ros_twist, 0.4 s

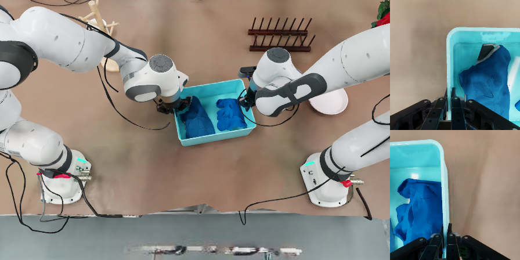R 251 -222 76, -1 7 -100, 19 -98 -7, 5. L 218 91 77, 1 -7 -100, 20 -98 7, 6. Camera -282 10 1094, 39 0 -92, 1 -100 1

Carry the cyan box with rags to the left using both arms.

right_twist: {linear: {x: 0.000, y: 0.000, z: 0.028}, angular: {x: 0.00, y: 0.00, z: 0.00}}
right_gripper: {position: 0.000}
left_twist: {linear: {x: 0.000, y: 0.000, z: 0.036}, angular: {x: -0.01, y: -0.01, z: 0.00}}
left_gripper: {position: 0.000}
